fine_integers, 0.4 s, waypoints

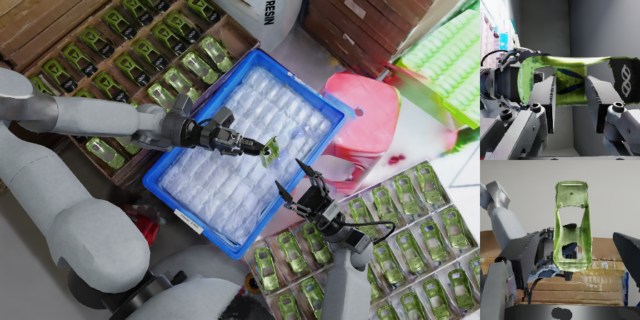R 358 147 360, -6 83 55, 100 8 0, 68. L 351 219 375, 50 -85 18, -2 19 98, 27. Camera 150 85 1244, 16 17 -97, 73 -69 0
35768,14725,36029,-7297,-7880,-13637,6818,35137,21926,37548,13371,4275,3735,2689

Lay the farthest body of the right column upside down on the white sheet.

35134,19528,38620,-7285,-8010,-13518,6776,34842,21523,37698,13190,4325,3686,1636
